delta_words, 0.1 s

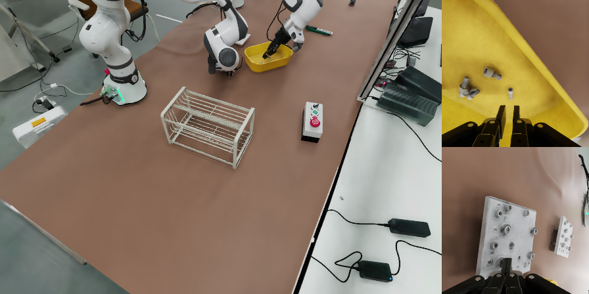R 41 813 1118, 5 64 76, 5 -77 64, 0. L 229 816 1194, -54 84 7, -25 -9 -96, 14. Camera 869, -1 81 59, 100 1 0

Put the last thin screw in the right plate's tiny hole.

R open 1 L left 3 down 16 tipright 3 open 1
